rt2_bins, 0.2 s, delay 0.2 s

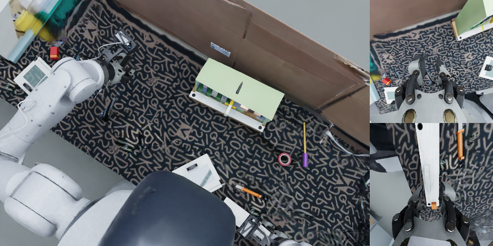R 183 -282 92, 6 28 -96, 99 -13 2, 38. L 398 346 218, 60 -16 -79, -26 -97 0, 21. Camera 185 14 1272, 14 9 -99, 53 -85 0

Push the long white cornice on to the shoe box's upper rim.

0 125 125 127 126 129 132 173 128 128 128 128 128 128 209
